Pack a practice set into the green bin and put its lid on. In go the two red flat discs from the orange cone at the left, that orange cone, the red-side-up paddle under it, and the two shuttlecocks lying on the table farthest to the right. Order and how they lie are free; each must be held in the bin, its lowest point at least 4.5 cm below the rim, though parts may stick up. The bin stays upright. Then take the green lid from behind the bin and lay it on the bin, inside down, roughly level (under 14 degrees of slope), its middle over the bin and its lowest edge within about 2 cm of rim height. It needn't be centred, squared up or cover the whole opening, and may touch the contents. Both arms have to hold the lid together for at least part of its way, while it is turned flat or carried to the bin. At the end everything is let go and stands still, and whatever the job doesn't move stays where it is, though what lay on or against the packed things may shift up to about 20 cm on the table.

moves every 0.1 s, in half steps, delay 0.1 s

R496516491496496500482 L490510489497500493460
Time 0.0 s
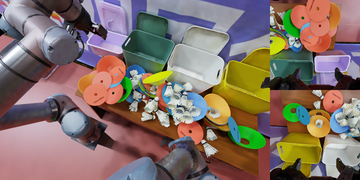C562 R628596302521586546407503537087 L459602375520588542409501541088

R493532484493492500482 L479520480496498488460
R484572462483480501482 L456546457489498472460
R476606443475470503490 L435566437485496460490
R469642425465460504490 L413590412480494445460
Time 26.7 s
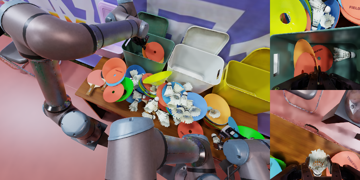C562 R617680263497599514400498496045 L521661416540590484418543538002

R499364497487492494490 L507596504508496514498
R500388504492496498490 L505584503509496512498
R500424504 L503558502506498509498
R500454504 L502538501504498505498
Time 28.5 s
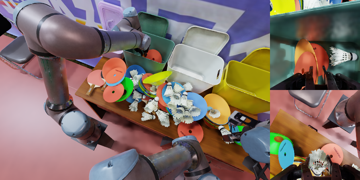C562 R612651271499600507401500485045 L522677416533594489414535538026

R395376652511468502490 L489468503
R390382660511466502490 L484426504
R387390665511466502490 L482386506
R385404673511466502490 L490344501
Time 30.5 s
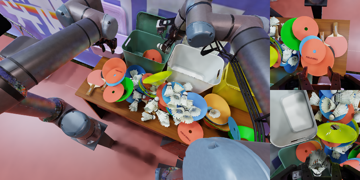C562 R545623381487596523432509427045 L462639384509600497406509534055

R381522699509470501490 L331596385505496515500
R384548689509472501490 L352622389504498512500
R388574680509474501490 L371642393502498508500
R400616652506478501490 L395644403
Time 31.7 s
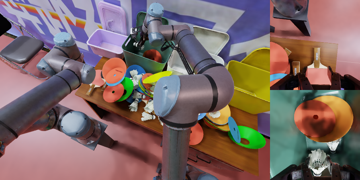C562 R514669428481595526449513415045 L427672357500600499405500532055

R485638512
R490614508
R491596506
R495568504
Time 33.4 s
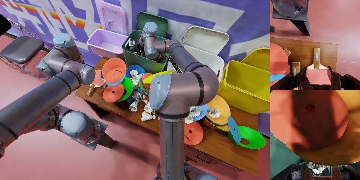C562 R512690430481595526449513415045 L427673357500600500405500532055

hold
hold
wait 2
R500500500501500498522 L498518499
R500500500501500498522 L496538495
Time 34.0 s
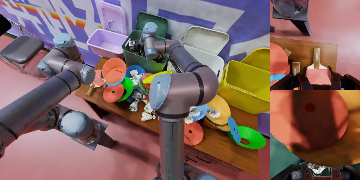C562 R512690430481595526449513415045 L427673357500600500405500532055

R500500500500500500522 L494582487
R499500497500500500522 L489620479500502500500
R499500497500500500522 L488636478
R501500498500500500507 L489640479
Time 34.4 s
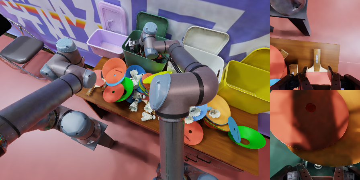C562 R512690430481595526449514415063 L427681356500600500405500532055

R502482497 L492622483
R503464495 L494602487
R508422491 L495570492500500500460
R513382487 L496544495500500500460
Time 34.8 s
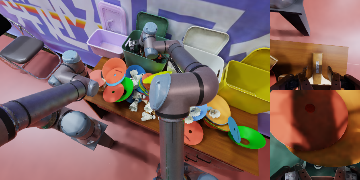C562 R512689429481595526449513415067 L426696354500600500406500533055

R524342480 L498524496500500500460
R536314473 L499512497
R545296464 L498506499500500500460
R554288458 L498502499500500500468
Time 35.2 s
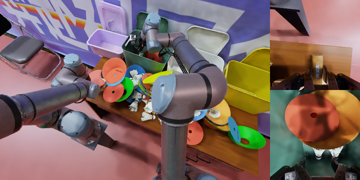C562 R514673427481595526449513415067 L426700354500600500406500533032

R565286451502502501500 L499496495500500500468
R574288444 L499496495500500500468
R592302434504510505462 L499486495498500508490
R606314422505514508462 L500478496493500515490
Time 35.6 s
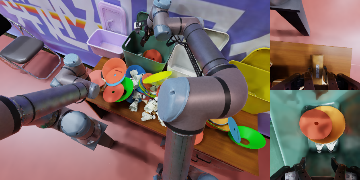C562 R522648422481595526449513415067 L425699353500600500406500533032

R626342409507522511462 L501466498488500523490
R644366396509528515490 L503454502486500531490
R656388387512534519470 L505448503484500534490
R665404383514538520487 L510444504481500538490
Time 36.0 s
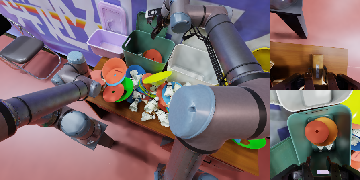C562 R536629412479593530442513420035 L426696353492600496406493533032

R670416379514540523500 L506444501481500538490
R671422377514542523500 L503446502483500536490
R672426376514542523500 L480458490487500529490
R672426376516542524500 L459470479492500521490
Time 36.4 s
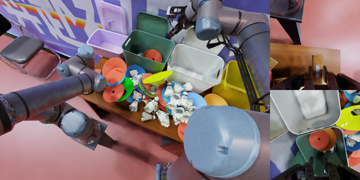C562 R557618398477589539428511431029 L426690353476596488408482534032

R674428377517542522500 L436478470494500513490
R674428377517542522500 L421482464
R671428377515542521500 L424458463502500497490
R671430377515542521500 L430434464506500487490
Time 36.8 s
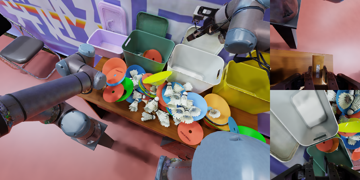C562 R578609384476584549416508446029 L420686350470594485409476535031

R656436387514538520500 L443402470510500480490
R641442396512534519500 L455378477513500475490
R611452418509526515500 L468382483513500475490
R586462436509520512500 L475396487511500478490
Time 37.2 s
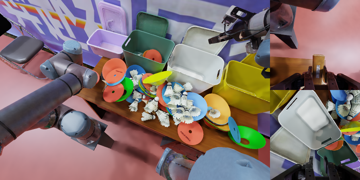C562 R598602370478579557408503460029 L413676347476596488408482534031

R557474457505514508500 L485426491508500484490
R533484473504508505500 L490454494506500490490
R517492484 L495474497503500495490
R508496491 L498486499
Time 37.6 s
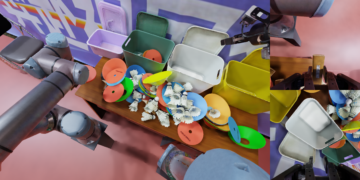C562 R606598364479577561406500467029 L410667346484598492407487533031

R503498495 L498494499
R500498496
hold
hold
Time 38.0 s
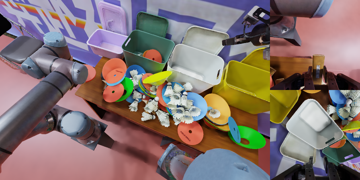C562 R607598364479576561406500467029 L410666345484598492407487533031

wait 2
L509486508500504500490
L518472516499510502490
L540440538495522504490
L560414555493534507490
L580384577491544511490
L595362591490554513490
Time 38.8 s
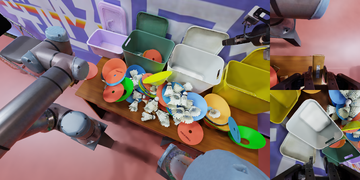C562 R606598363479576561406500467029 L414659349482598492410487541031

L610352600489560514490
L620348606488564516490
L631356611488566516490
L643364615488568516490
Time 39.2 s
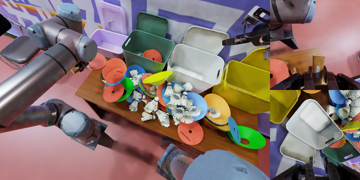C562 R606598363479576561406500467029 L426642361475597493423484561031

L656382617488568516490
L667398618488570516490
L678418619487570518490
L686436618487570518490
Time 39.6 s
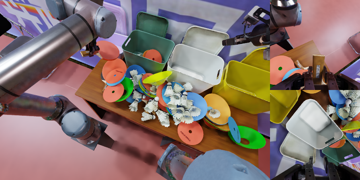C562 R606598363479576561406500467029 L444627375467594496444484581031

L693454618487568518490
L696466617488568516490
L698474617488568516490
L700480618488568516490
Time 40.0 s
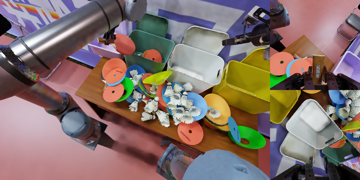C562 R606598363479576561406500467029 L466620389460592502471485594031

L701482616488568516490
L701484616488566516490
L696504613488566516490
L691522610488566516490
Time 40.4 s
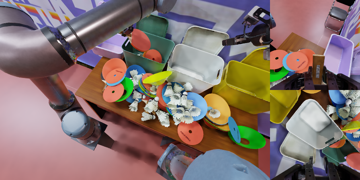C562 R607598363479576561406500467029 L490617403456589509499489599031

L666568592488560516490
L644608579489556514490
L610654558491546511490
L581686540494540510490
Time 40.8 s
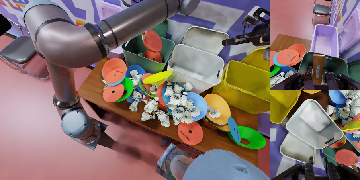C562 R607598363479576561406500467029 L510624415454587516525495597031

L555702525495532509490
L539710517496528507490
L525690508497520505490
L516668505498514503490
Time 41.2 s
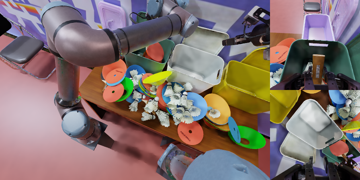C562 R607598363479576561406500467029 L518646419454586521539499592031

L509634501498508503490
L504608500
L503574499
L501548498
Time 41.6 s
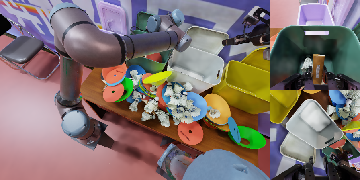C562 R607598363479576561406500467029 L520663420454586522543500590031

L501528498
L501516498
L501510498
L501506498
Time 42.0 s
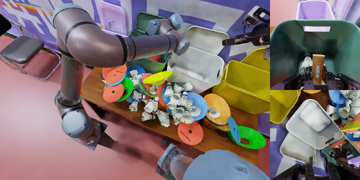C562 R607598363479576561406500467029 L520667420453586522543500590031

L501504498
hold
hold
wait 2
L500500500500500500519
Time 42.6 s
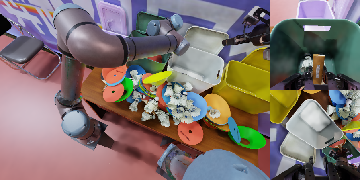C562 R607598363479576561406500467029 L520668420453586522543500590031

L500500500500500500519
L500500500500500500519
L500500500500500500519
L500500500500500500519
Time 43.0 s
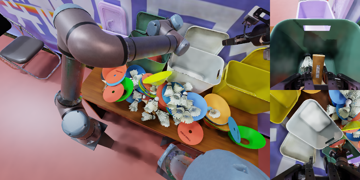C562 R607598363479576561406500467029 L520668420453586522543500590039

hold
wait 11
R489502514500496496500 L507486497
R478504529500494493500 L514472492
R452510562502484485500 L523440489
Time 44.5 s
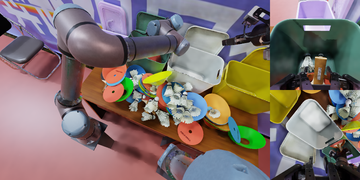C562 R606598364479576561406501467029 L520668420453586522543500590050

R430514591505476477500 L533410485499500497500
R403520624504468470500 L516372493502502492500
R385524645506460464500 L499344502503502488500
R371526660508456460500 L473322517503504480500
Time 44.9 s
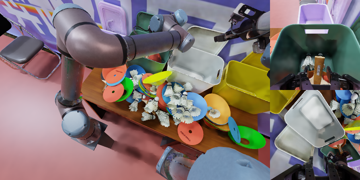C562 R599599373480577560409509459029 L523659418454586522543500590050

R363528670507454458500 L455310531504506474500
R359528674508454456500 L439308554506510456479
R356530677508452456500 L433312571508512441479
R356530677508452456500 L429322593510516422479
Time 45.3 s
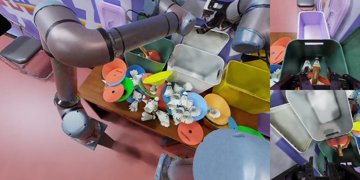C562 R583602393482579559422525443029 L519638422464590524545494589050

R355532679508452456500 L429332609512520407490
R356536674508454456500 L444362623514522401489
R357538673510454457500 L457388631514524396500
R368540658508458460500 L480424628515522403500
